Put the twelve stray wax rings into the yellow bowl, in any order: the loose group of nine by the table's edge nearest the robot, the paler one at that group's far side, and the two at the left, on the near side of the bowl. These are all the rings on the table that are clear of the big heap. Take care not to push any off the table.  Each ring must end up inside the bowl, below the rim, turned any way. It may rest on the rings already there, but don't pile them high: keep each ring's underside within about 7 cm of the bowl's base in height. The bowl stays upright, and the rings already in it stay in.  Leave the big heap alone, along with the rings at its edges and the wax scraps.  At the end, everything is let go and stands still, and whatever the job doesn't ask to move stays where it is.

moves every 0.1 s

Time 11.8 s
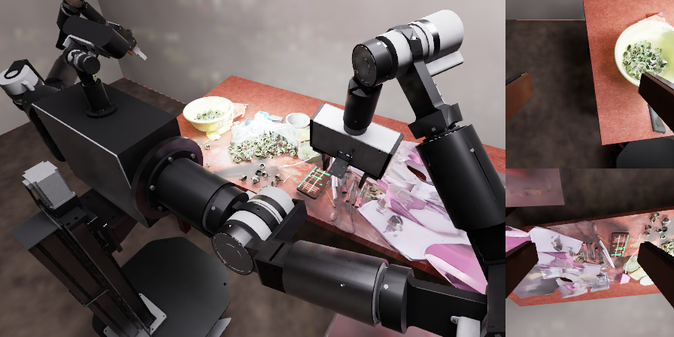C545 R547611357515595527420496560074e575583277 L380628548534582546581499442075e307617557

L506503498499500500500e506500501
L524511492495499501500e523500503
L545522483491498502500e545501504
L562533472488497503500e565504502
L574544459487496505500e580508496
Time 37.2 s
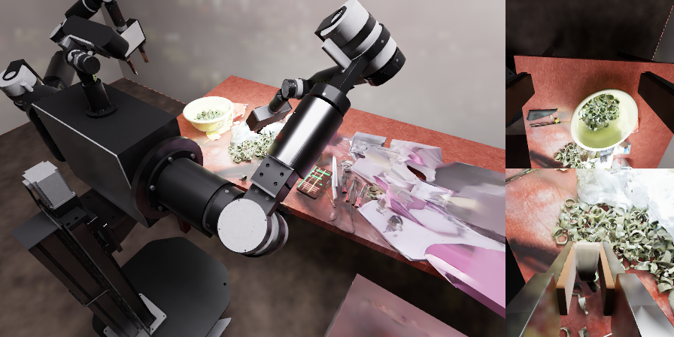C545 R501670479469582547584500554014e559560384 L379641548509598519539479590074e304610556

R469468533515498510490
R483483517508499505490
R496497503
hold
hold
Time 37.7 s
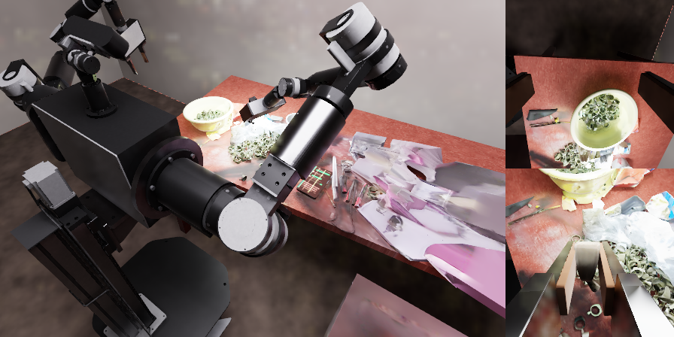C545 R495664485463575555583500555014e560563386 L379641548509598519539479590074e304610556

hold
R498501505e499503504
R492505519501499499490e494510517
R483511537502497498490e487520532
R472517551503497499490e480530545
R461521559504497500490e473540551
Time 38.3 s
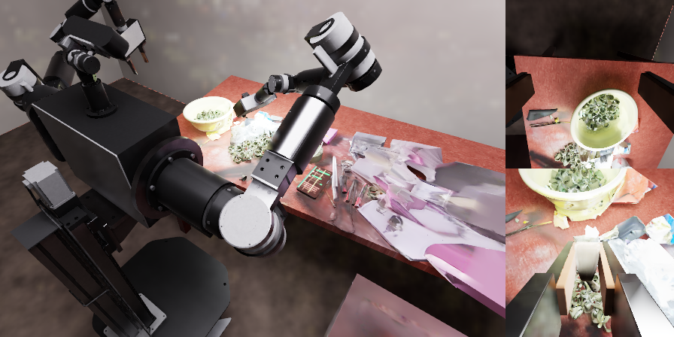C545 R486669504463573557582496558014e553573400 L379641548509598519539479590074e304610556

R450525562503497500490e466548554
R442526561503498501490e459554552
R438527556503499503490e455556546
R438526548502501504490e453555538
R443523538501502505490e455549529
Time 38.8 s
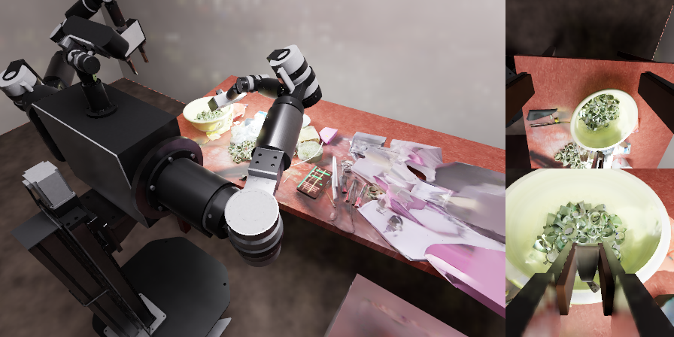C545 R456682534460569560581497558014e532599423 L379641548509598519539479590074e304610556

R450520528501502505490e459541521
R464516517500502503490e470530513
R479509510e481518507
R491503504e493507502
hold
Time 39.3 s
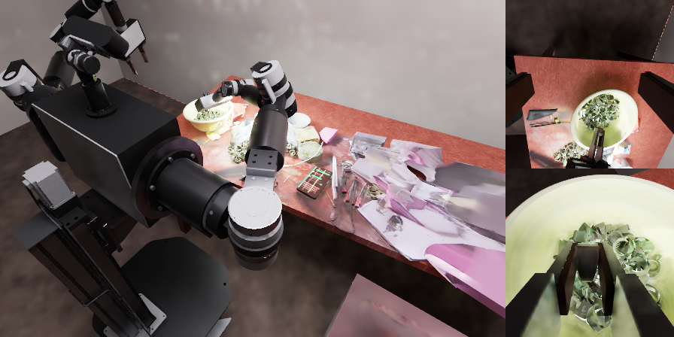C545 R442687541459567562583500556014e520612429 L379641548509598519539479590074e304610556

hold
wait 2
R500505500
R500510499
R500511499
R500511500500500501490e504515500
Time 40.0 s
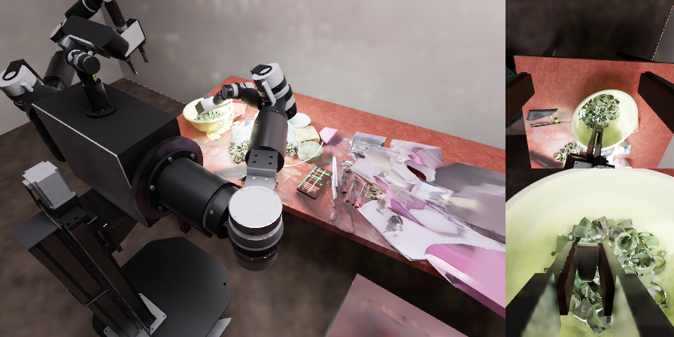C545 R442691541458567562583500556014e520614429 L379641548509598519539479590074e304610556

R500511500e504517500
R500511500
R500511500
R500511500
R500510499
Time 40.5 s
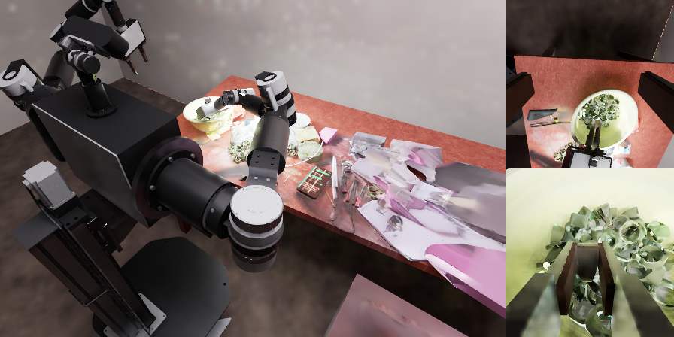C545 R443697541458567562583500556014e520620429 L379641548509598519539479590074e304610556

R499509499
R499505500500500500514e502511499
R500501500500500500512e503509499
hold
hold
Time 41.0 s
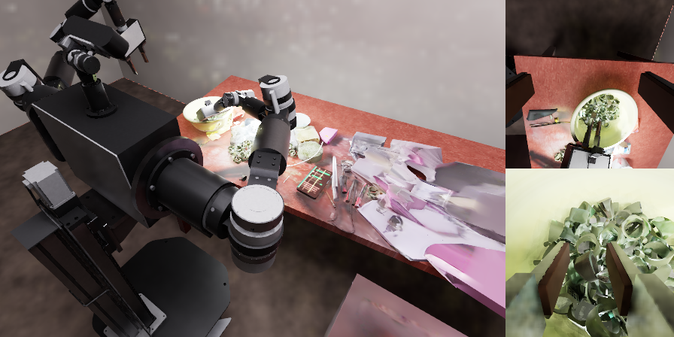C545 R442698541458567562583500556026e521623429 L379641548509598519539479590074e304610556

hold
hold
R504484494
R508467488
R514458481495506499500
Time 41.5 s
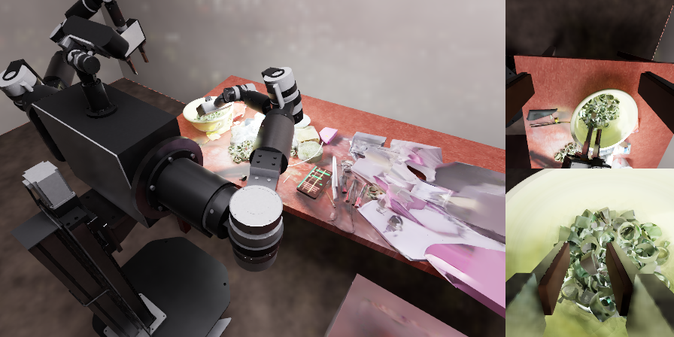C545 R444690536459568561584502554026e525614427 L379641548509598519539479590074e304610556

R516456475489512499500
R518456470489513498500
R521461465489513498500
R522465463489513499500e509455481
R522467461489514499500e511462480
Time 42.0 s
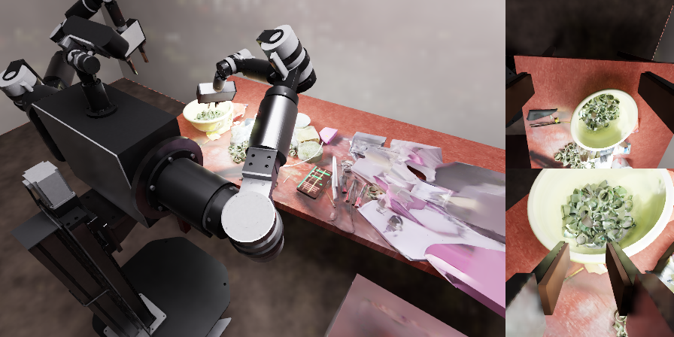C545 R455670517475582552595510529026e527584420 L379641548509598519539479590074e304610556

R512481479494507499500
R503494497
hold
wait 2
R501508493498502500500e500499500
R507527473491506501500e499495498
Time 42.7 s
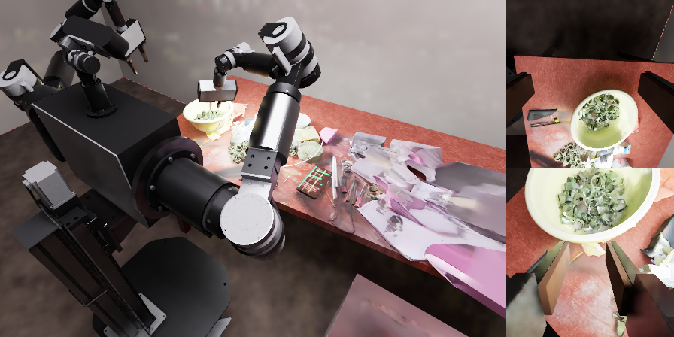C545 R458670511479586547597512522026e528579417 L379641548509598519539479590074e304610556

R518548448483512501500e499490495
R532562427478518499500e498486494
R544565414475524498500e497484493
R553558409474528496500e496483492
R554544415478527494500e495484493
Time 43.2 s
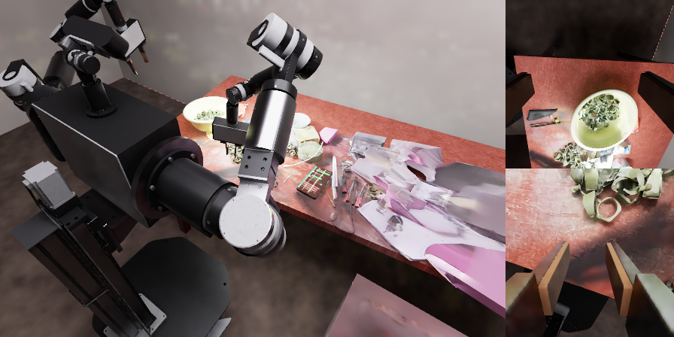C545 R479701468494599512596509475026e527572414 L379641548509598519539479590074e304610556

R545528433484523494500e497487494
R530515457490515496500e498492496
R511505485497505498500e499497499
R502501498
hold
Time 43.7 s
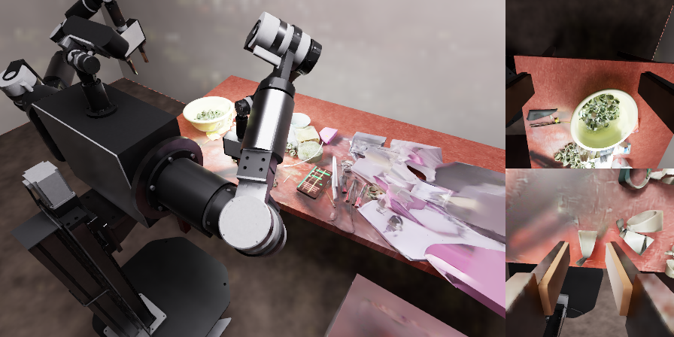C545 R489707453500600500590500457026e527569412 L379641548509598519539479590074e304610556

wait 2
R499504499
R499509499499500501500
R499511499e511515506
R500511500e512516505
R499511500
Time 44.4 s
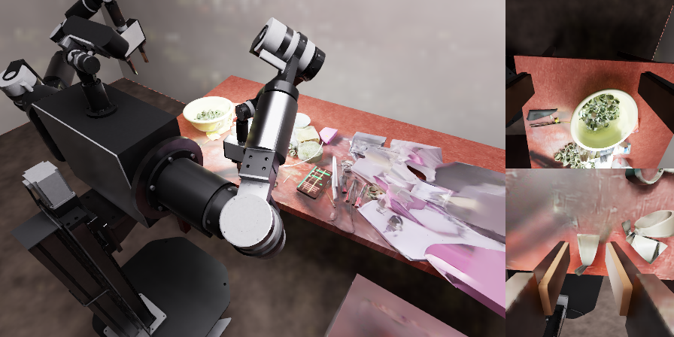C545 R489712453500600500591500458026e530574414 L379641548509598519539479590074e304610556

R500511500
R500509500
R500506500e511513502
R500503499500500500474e512510501
R498501500500500500474
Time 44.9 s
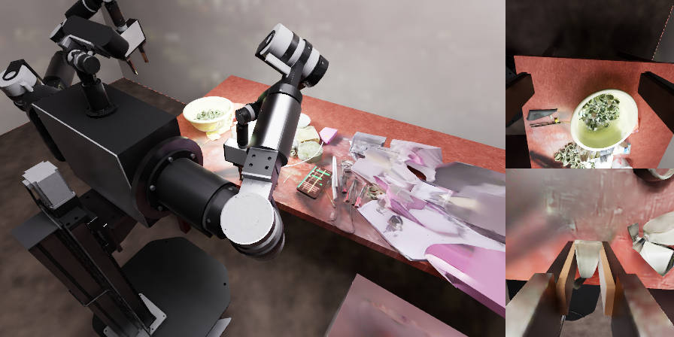C545 R489715453500600500591500458014e532578415 L379641548509598519539479590074e304610556

R500500500500500500487
R500500500500500500487
R500500500500500500487
R500484500
R500468500
R497457510506494500490
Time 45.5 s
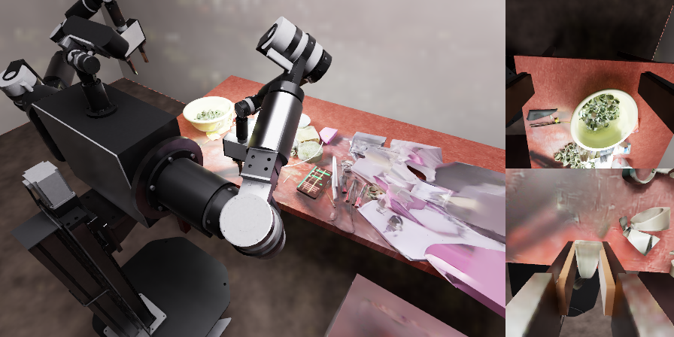C545 R489706454500600501591501459014e533572412 L379641548509598519539479590074e304610556

R493450519512488500490e508471477
R490451526513487500490e508477479
R487455531513487500490
R486459535513487500490
R484461538513487500490
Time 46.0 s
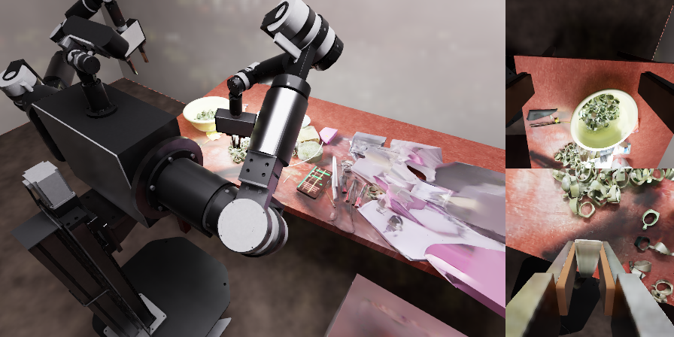C545 R482681470496597525599508485014e534561403 L379641548509598519539479590074e304610556

R491479521507493500490
R498495505
hold
hold
R496501506501498500490e499503503
R486502524504493501490e499513512
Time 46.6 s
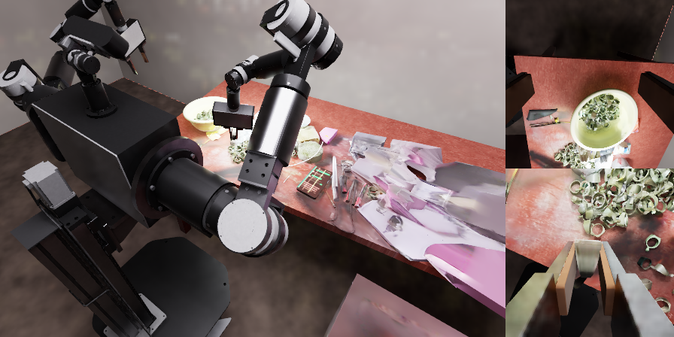C545 R479678476494595530599509492014e534563404 L379641548509598519539479590074e304610556

R472503546508488503490e498528522
R461504563512484504490e496541531
R455505572514482503490e493552534
R455507577515483503490e489560535
R460509577516485503490e486564532
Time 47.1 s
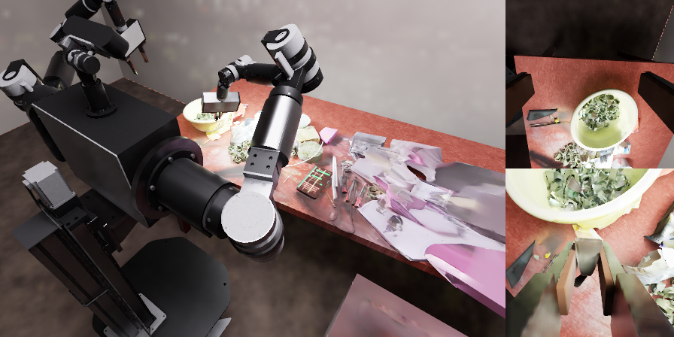C545 R458680514477584549596511526014e530587420 L379641548509598519539479590074e304610556

R468513570515488501490e483566527
R477518563513491500490e479564522
R485524552510494499490e478558516
R493526539508496498490e480549510
R497523526505498498490e485536506
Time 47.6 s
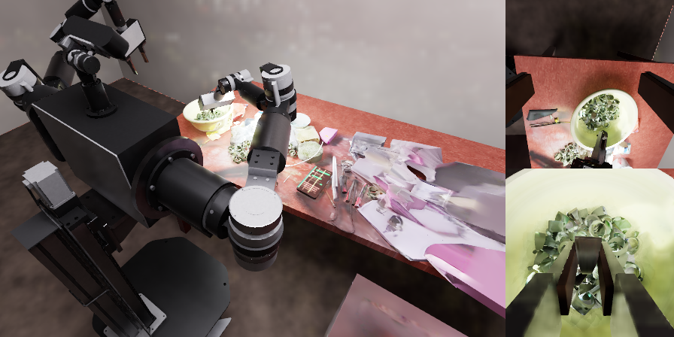C545 R450690543471573563591501541013e520616429 L379641548509598519539479590074e304610556

R500515513e490521503
R499506504e497508501
hold
hold
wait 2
R500505500501499500490
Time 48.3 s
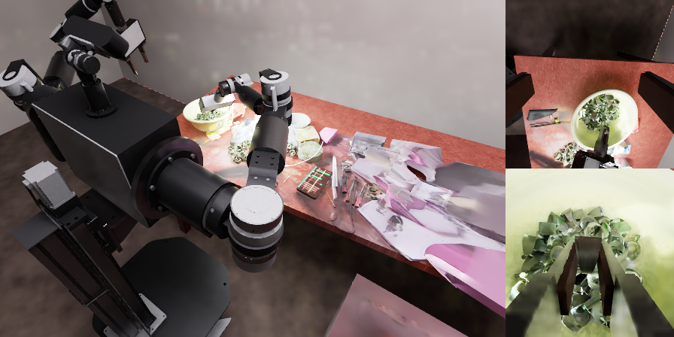C545 R449693545471572563591500541013e518621430 L379641548509598519539479590074e304610556

R500510500
R500511499
R500511500
R500510500
R500508500e502514499
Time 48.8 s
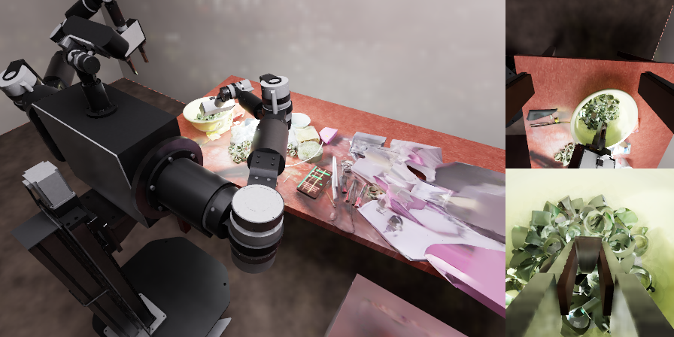C545 R449698545471572563591500541013e518625430 L379641548509598519539479590074e304610556

R500505500500500500514e502512499
R500502500500500500512
hold
hold
hold
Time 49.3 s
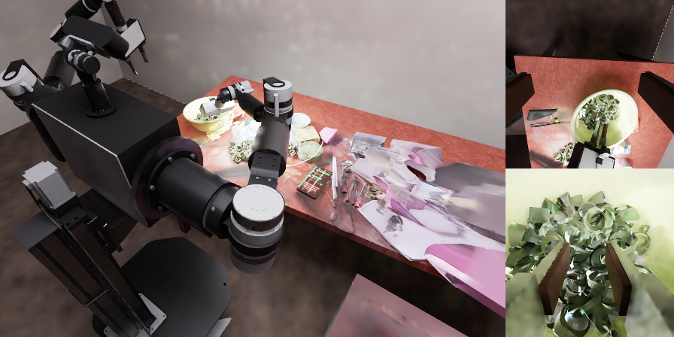C545 R449699545471572563591500542026e519626429 L379641548509598519539479590074e304610556

hold
R503483494
R505466487
R514457482496507500510
R521455478490513501510
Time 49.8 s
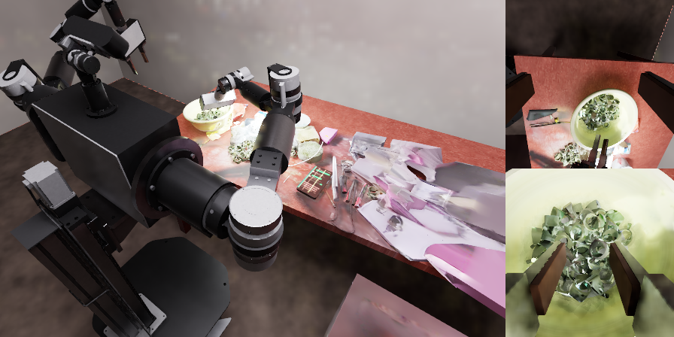C545 R453685538475575561594503535033e524614428 L379641548509598519539479590074e304610556

R525457473489514501500e516462492
R526462470490514501500e518468490
R529465467489514501500
R530468466489514501500
R530468467489514501500
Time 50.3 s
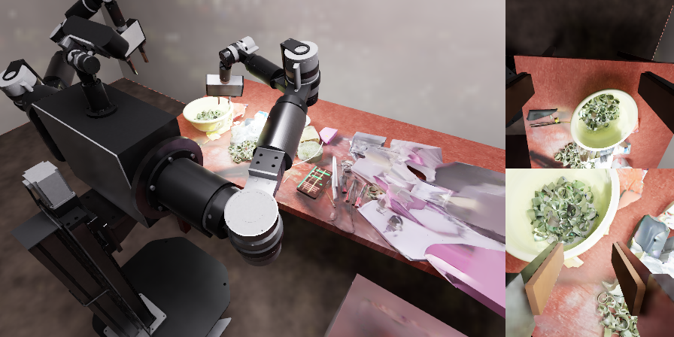C545 R469667520489588547599509506035e533596422 L379641548509598519539479590074e304610556

R530468465489514501500
R516482482495508501500
R504494497
hold
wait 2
R507511494497503501500e503502499
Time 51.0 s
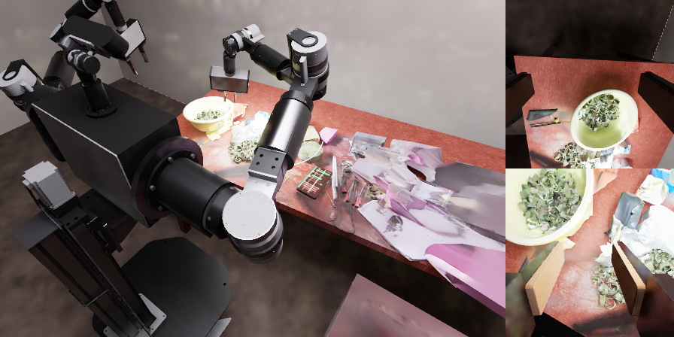C545 R475661513493591541599510495035e537590418 L379641548509598519539479590074e304610556

R526540476490511502500e514505496
R548571453483520503500e526509491
R561586433478526502500e533511488
R563584421476528501500e533512486
R554569425479525500500e528510487
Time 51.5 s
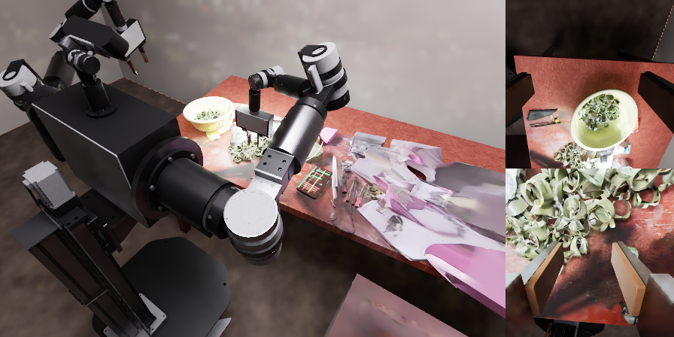C545 R502699481499600508587504451035e550594414 L379641548509598519539479590074e304610556

R533541450487516500500e517506491
R513516480495506500500e507502496
R503503497
hold
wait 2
R500505500
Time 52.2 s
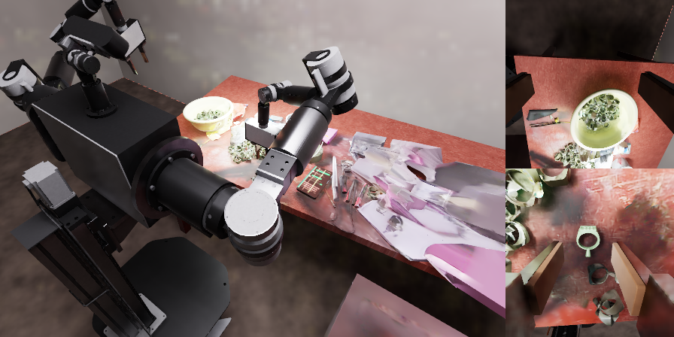C545 R508707472500600500582500442035e554596412 L379641548509598519539479590074e304610556

R500510500
R500513500
R500513500
R499513500
R499512500
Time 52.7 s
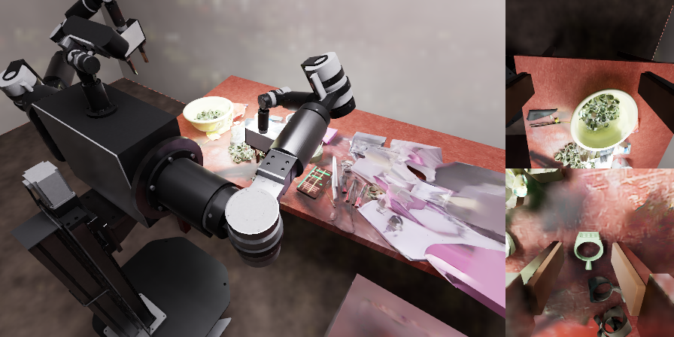C545 R508713472500600500582500442035e553600413 L379641548509598519539479590074e304610556

R500509500
R500506499
R500503500501500499465
R500501500501500499465
R500500500500500500480
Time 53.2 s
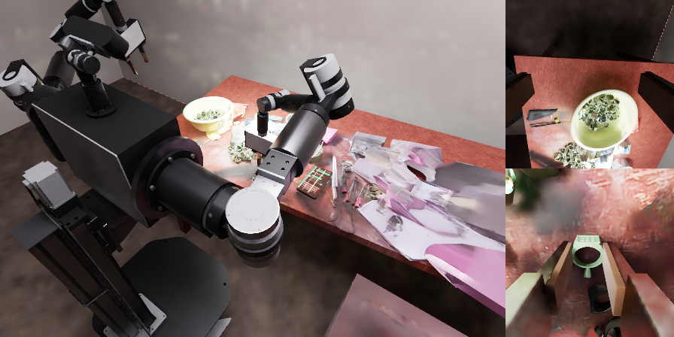C545 R508716472500600501582500442021e553600413 L379641548509598519539479590074e304610556

R500500500500500500480
R500500500500500500480
R500484500
R500468500
R494456508506494500490
R488450515512488499490
